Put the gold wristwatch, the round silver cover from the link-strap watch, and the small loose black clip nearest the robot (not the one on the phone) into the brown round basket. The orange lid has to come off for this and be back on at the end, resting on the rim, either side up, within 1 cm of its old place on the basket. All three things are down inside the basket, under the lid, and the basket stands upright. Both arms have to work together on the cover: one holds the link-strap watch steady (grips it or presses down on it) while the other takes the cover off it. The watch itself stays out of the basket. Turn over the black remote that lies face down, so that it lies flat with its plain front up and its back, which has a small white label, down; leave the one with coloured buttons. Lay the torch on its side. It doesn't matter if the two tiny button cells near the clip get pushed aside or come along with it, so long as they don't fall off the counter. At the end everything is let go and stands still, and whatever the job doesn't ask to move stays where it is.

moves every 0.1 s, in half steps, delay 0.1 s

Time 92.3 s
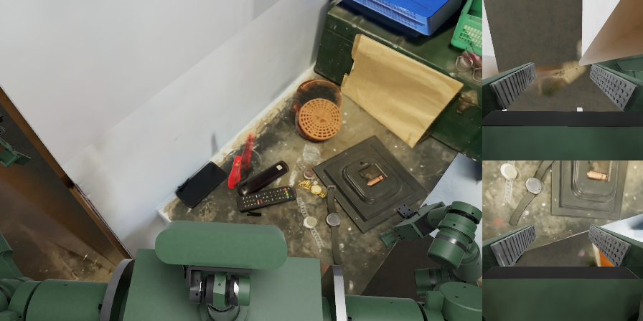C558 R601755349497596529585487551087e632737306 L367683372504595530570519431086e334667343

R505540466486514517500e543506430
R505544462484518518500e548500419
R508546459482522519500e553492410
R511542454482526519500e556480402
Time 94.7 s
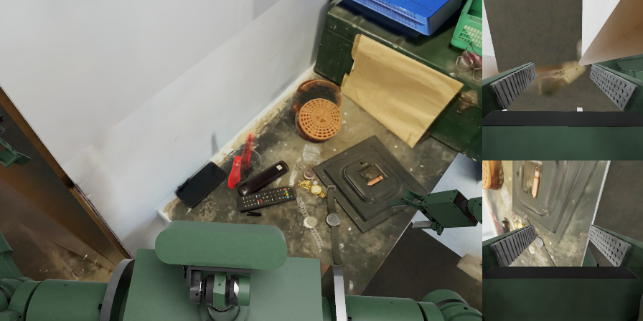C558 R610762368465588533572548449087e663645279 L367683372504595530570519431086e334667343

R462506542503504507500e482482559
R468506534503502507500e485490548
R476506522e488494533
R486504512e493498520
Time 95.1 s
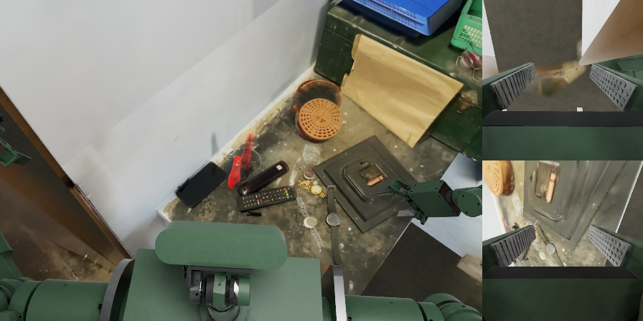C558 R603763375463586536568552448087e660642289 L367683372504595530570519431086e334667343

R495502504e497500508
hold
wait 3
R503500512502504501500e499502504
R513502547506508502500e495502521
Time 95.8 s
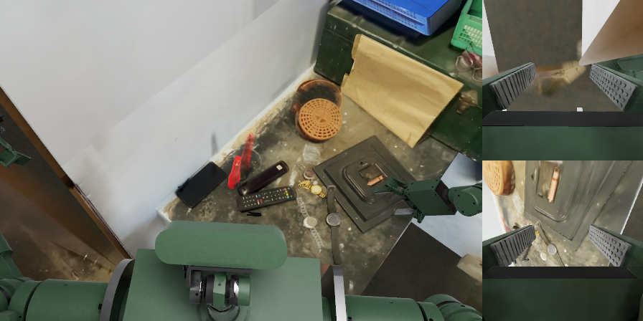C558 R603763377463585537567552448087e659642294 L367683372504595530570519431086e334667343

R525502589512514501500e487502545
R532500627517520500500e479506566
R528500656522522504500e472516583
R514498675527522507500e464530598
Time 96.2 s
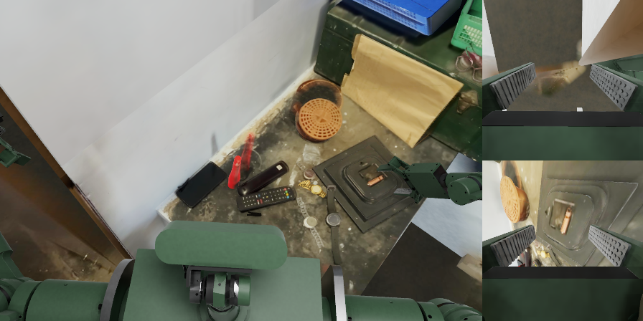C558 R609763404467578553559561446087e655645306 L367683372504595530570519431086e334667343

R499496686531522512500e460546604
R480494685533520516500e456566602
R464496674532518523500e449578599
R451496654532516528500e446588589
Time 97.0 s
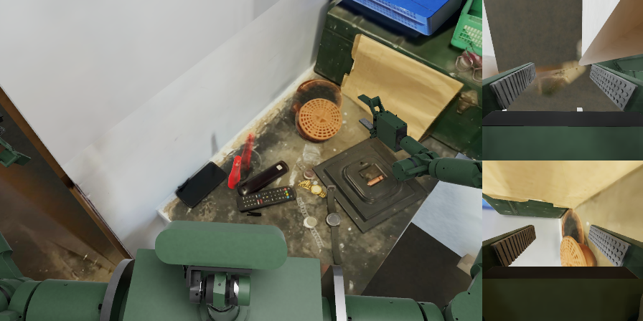C558 R596759469468532589517595473087e635675339 L367683372504595530570519431086e334667343

R478508531513508519500e469560519
R488508513506504512500e483534510
R496504505e493514503
hold
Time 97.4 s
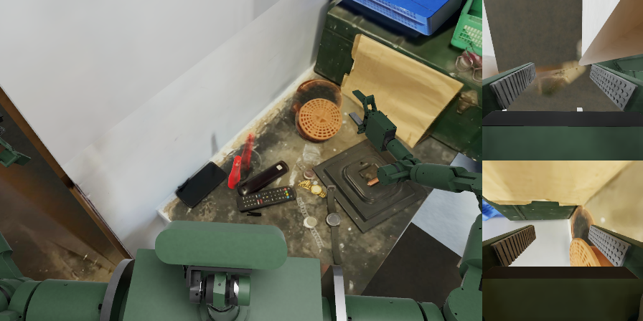C558 R593760473469523592507597478087e630684343 L367683372504595530570519431086e334667343

hold
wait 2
R497510500500500500495
R496522502500500500495
R496526502500500500495
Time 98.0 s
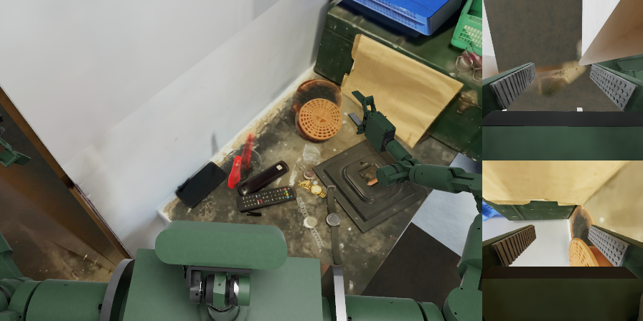C558 R592762473469523592507597479082e629686343 L367683372504595530570519431086e334667343

R496526502500500500491
R496526502500500500491
R496526502500500500491
R496526502500500500491
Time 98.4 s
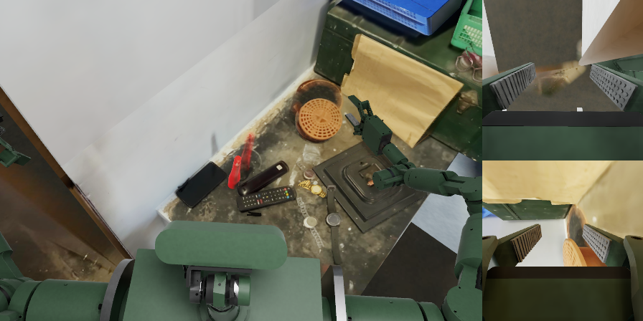C558 R592767474469522592507597479069e627691344 L367683372504595530570519431086e334667343

R494526501500500500491
R491524499500500500491
R490522497500500500491
R486512495500500500491
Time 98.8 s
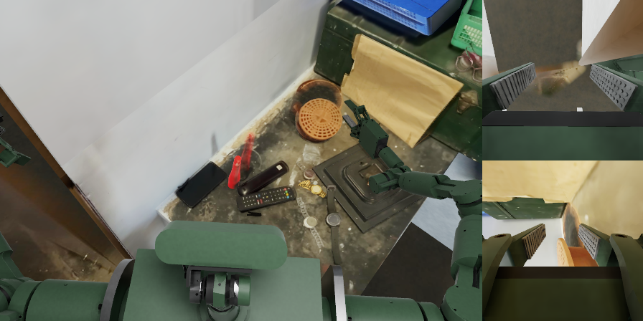C558 R590772474469522592507597479057e624695344 L367683372504595530570519431086e334667343

R484502496500500500491
R484500496500500500491
R485500494500498500491
R485500494500498500491
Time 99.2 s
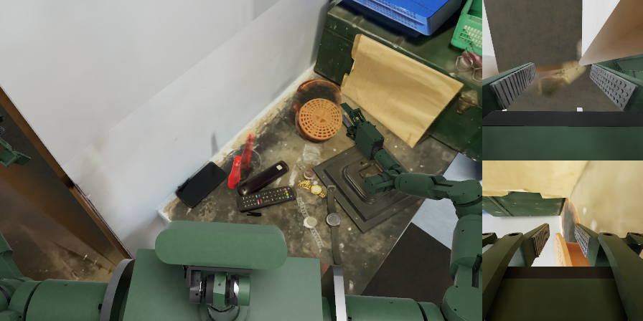C558 R587773472468522592507597479038e623695345 L367683372504595530570519431086e334667343

R484500496500500500491
R490498497501500498495
R498498499501500498491
R500496500500500500491
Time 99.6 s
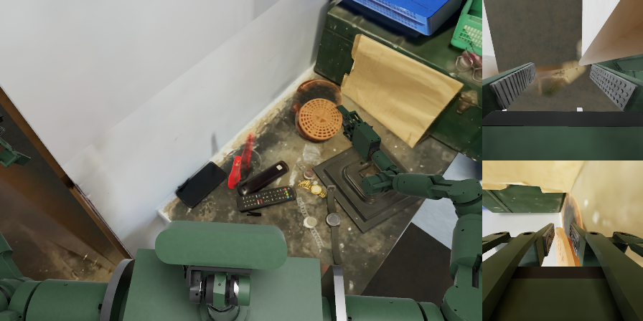C558 R585772472468522592507597479028e623695345 L367683372504595530570519431086e334667343

R500492500500500500495
R500490500500500500491
R500490500500500500494
R500490500500500500495
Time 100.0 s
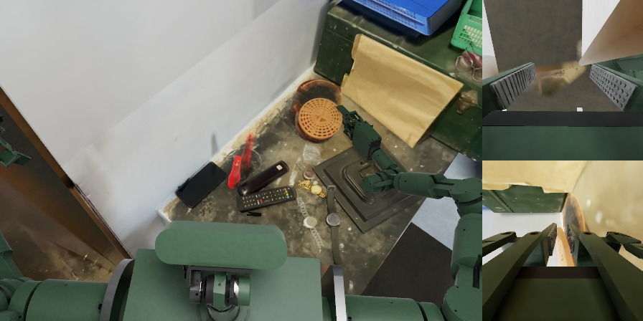C558 R584771472468522592507597479016e624694345 L367683372504595530570519431086e334667343

R500490500
R502490501500500500495
R502488501500500500495
R500490500500500500495
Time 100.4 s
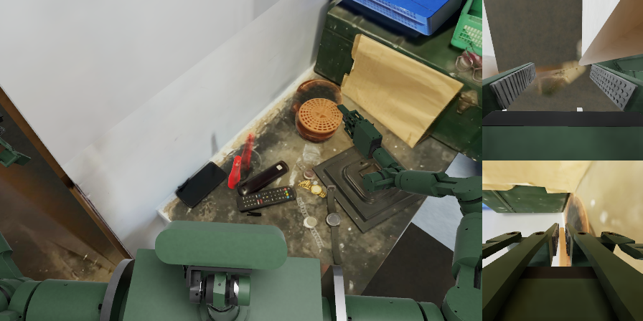C558 R584769472468522592507598479010e625692345 L367683372504595530570519431086e334667343

R500490500500500497495
R501490498500500497495
R501490498500500500495
R502484501500500500505
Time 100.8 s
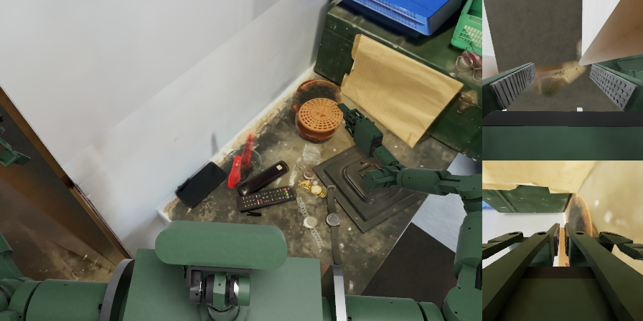C558 R584766472468523592507597478008e626689345 L367683372504595530570519431086e334667343

R502478501
R500476500
R500476500
R500476500
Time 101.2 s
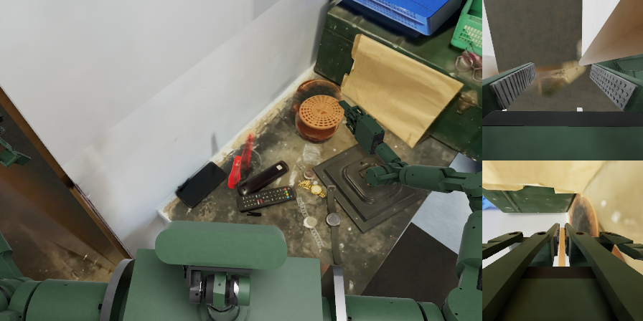C558 R584762472468523592507597478008e627685344 L367683372504595530570519431086e334667343

R502476501
R502486501
R500496500
hold
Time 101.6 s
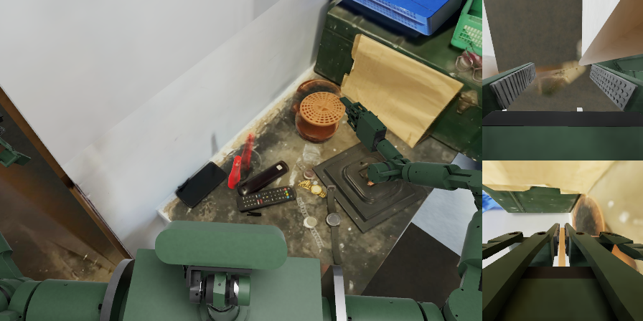C558 R585759472468523592507597478008e629683344 L367683372504595530570519431086e334667343

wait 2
R519500494503500500500e508500496
R566500476506500495500e529496484
R618504449508498489500e555492465
R651508414509494487500e575488448
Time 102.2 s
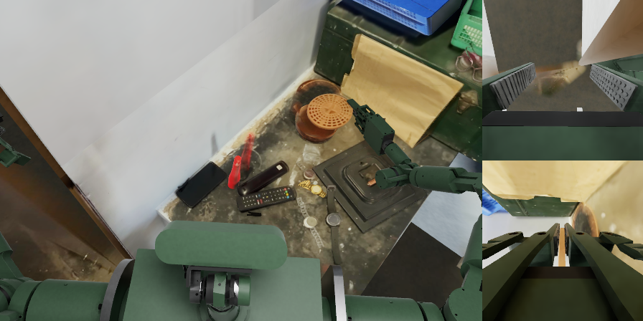C558 R598758466468520593511598483008e635682339 L367683372504595530570519431086e334667343

R659516375507490490500e582486434
R645524343500488497500e582482424
R622528324492486504500e576480419
R595524324489488509500e563480422
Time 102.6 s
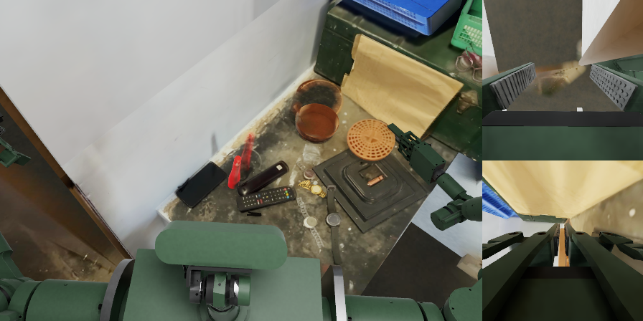C558 R627762434459519589515598486008e650678326 L367683372504595530570519431086e334667343

R565520352489490509500e547484435
R537512408491494506500e526490460
R516506464e509494484
R502500494
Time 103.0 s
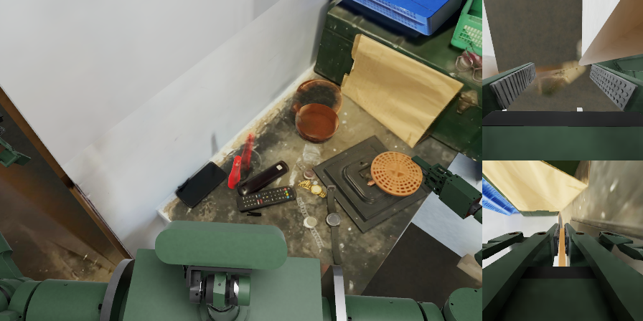C558 R636765414454523586511597480008e658676316 L367683372504595530570519431086e334667343

hold
hold
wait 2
R500510500
R500520500
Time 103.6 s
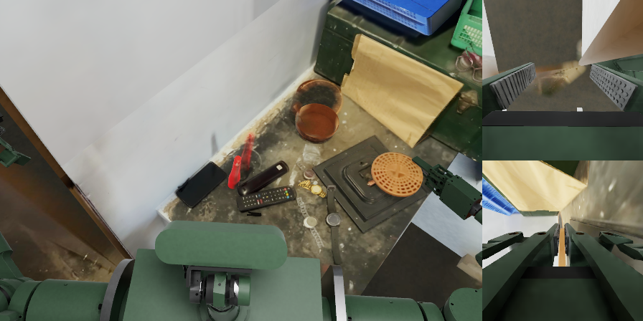C558 R636766414454523586511597480008e658677316 L367683372504595530570519431086e334667343

R500524500
R500526500
R500520500499500502514
R498512499
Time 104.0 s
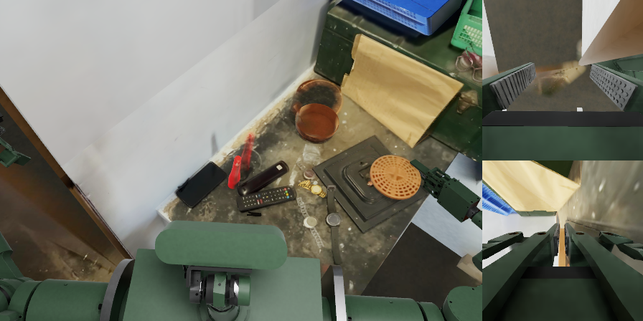C558 R636770414454523586511597480010e656681318 L367683372504595530570519431086e334667343

R498512499
R500514500500500500495
R500514500
R500514500
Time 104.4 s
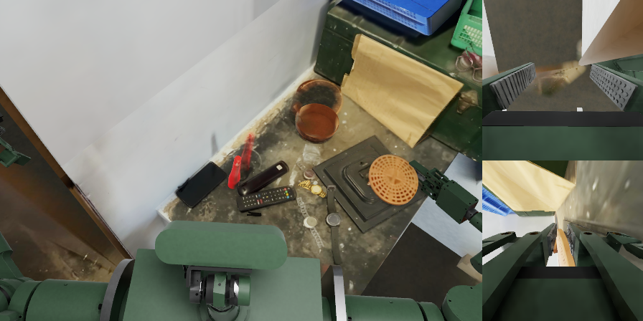C558 R636773413454523586511597480016e656683319 L367683372504595530570519431086e334667343

R500514500500500500510
R500514500500500500510
R500508500500500500511
R498502499500500500506
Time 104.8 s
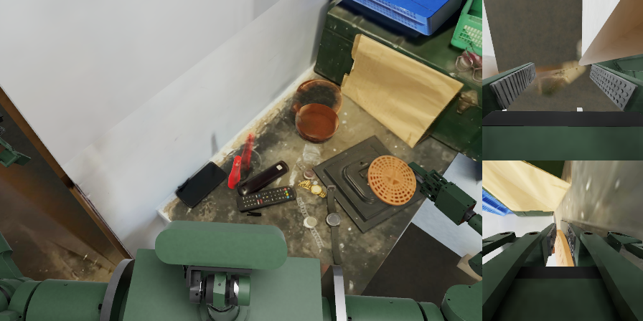C558 R636775413454523586511597480022e655686320 L367683372504595530570519431086e334667343

R508500506
R521500512
R523500512
R523500512
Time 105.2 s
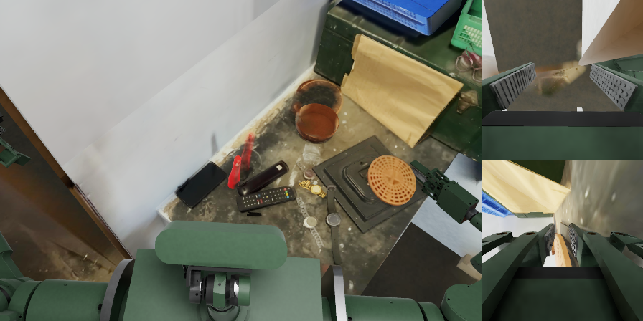C558 R640775415454523586511597480025e655687320 L367683372504595530570519431086e334667343

R517492510
R513482507
R508478503
R503476502
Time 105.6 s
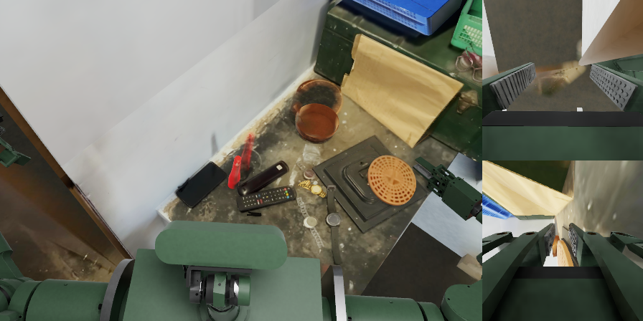C558 R642772417454523586511597480025e655686320 L367683372504595530570519431086e334667343

R502474501
R502474501
R502476501500500500505
R502476501500500500505
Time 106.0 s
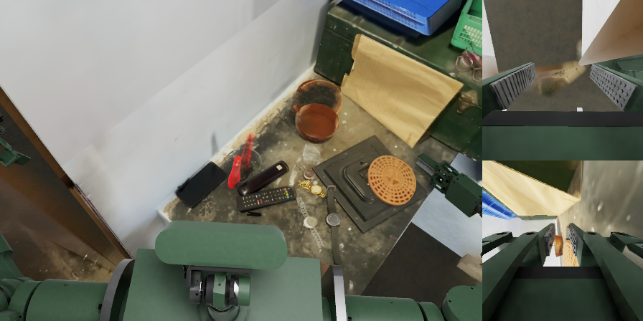C558 R643767417454523586511597480025e656681318 L367683372504595530570519431086e334667343

R502476501502500501505
R502474501
R500486500
R500496500
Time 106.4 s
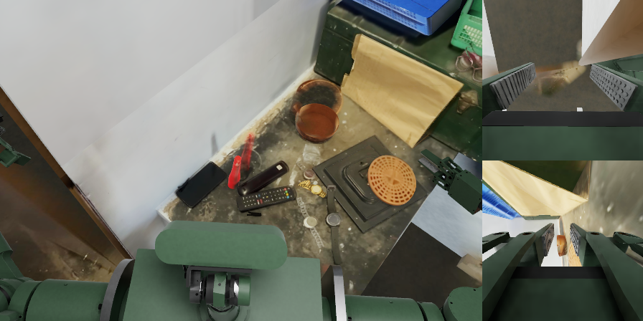C558 R643763417454522586511598481029e657678317 L367683372504595530570519431086e334667343

hold
hold
R490500503e499496502
R460498508499492502500e494496508
R418494515499480502500e486496519
